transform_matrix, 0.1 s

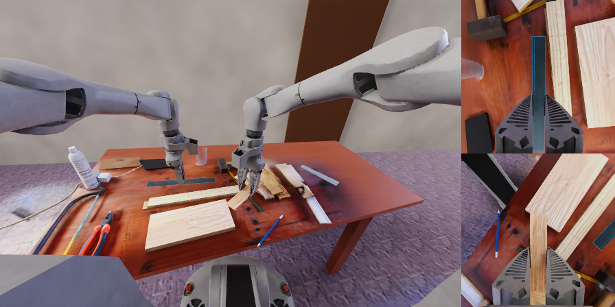R 282 -35 78, -7 7 -100, 65 76 1, 42. L 368 255 64, 7 1 -100, -99 -10 -7, 30. Base. Camera -240 26 562, 86 1 -51, 0 -100 -1
right matrix: -0.759 0.648 -0.071 0.282 0.644 0.762 0.070 -0.035 0.099 0.008 -0.995 0.078; gripper: 0.042
left matrix: 0.104 -0.992 0.071 0.368 -0.995 -0.103 0.006 0.255 0.001 -0.071 -0.997 0.064; gripper: 0.030
base: 0.000 0.000 0.000

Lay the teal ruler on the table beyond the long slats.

right matrix: -0.842 0.532 -0.084 0.265 0.529 0.846 0.060 -0.015 0.103 0.006 -0.995 0.078; gripper: 0.032
left matrix: 0.114 -0.990 0.081 0.390 -0.993 -0.114 0.011 0.267 -0.002 -0.081 -0.997 0.062; gripper: 0.020
